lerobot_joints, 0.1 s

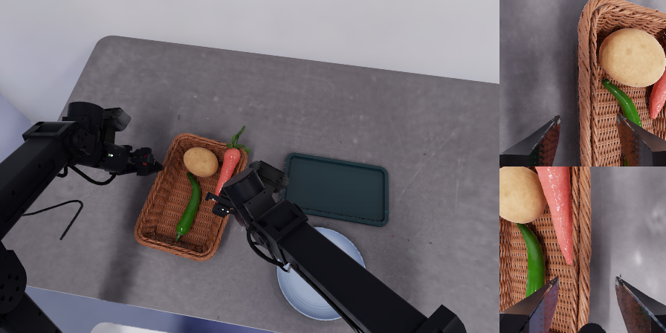R joints 46 116 87 -28 1 57, 356 61 84, 37 38 -85, -12 -89 -45, 49. L joints 9 112 83 -47 31 7, 421 271 90, 26 -49 -83, -11 -87 48, 49. Camera 132 -2 773, 43 6 -90, 14 -99 0
{"right_j1.pos": 45.5, "right_j2.pos": 115.7, "right_j3.pos": 87.0, "right_j4.pos": -28.0, "right_j5.pos": 0.9, "right_j6.pos": 57.3, "right_grip.pos": 56, "left_j1.pos": 9.4, "left_j2.pos": 112.0, "left_j3.pos": 82.9, "left_j4.pos": -46.9, "left_j5.pos": 31.1, "left_j6.pos": 6.9, "left_grip.pos": 55}

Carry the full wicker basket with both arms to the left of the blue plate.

{"right_j1.pos": 46.9, "right_j2.pos": 119.8, "right_j3.pos": 87.3, "right_j4.pos": -23.8, "right_j5.pos": 2.1, "right_j6.pos": 58.7, "right_grip.pos": 55, "left_j1.pos": 7.5, "left_j2.pos": 112.9, "left_j3.pos": 78.1, "left_j4.pos": -39.5, "left_j5.pos": 30.5, "left_j6.pos": 4.4, "left_grip.pos": 55}
